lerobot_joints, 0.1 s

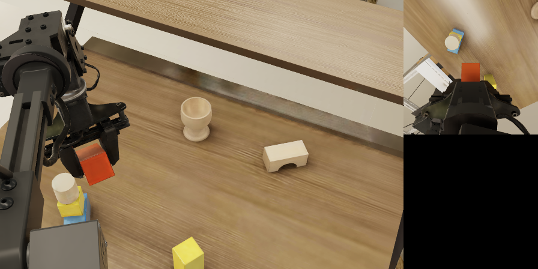R joints 36 -4 13 -4 89 -18, 215 139 175, -8 -16 -98, 80 -59 3, 29. Camera -26 -114 604, 58 28 -76, 44 -90 0
{"j1.pos": 36.3, "j2.pos": -3.9, "j3.pos": 12.9, "j4.pos": -3.8, "j5.pos": 89.3, "j6.pos": -17.6, "grip.pos": 57}

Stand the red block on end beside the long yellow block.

{"j1.pos": 34.1, "j2.pos": 3.0, "j3.pos": 8.3, "j4.pos": -10.2, "j5.pos": 99.6, "j6.pos": -21.2, "grip.pos": 38}
